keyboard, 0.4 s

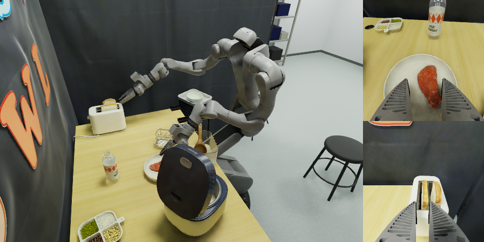R -401 738 1324, -80 52 -30, -35 1 94, 30. L -92 885 920, -60 73 -33, -48 0 88, 82. Camera 953, 0 56 83, 100 0 0

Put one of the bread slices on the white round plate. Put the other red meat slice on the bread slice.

R> a4 w1 e1 x1 L> a1 f1 z2
